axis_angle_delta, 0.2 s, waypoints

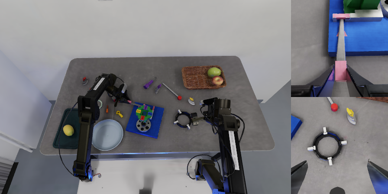R 247 -305 217, 55 10 -83, 18 -98 0, 84. L 441 97 41, -21 -66 -72, -96 27 2, 15. Camera -121 -34 986, 53 2 -85, -1 -100 -3

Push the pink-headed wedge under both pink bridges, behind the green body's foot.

right position: 0.0 0.0 0.0; rotation: 0.16 0.96 0.22 0.1; gripper: 8.5
left position: 0.0 -0.6 -0.1; rotation: 0.74 -0.66 -0.12 1.5; gripper: 0.0
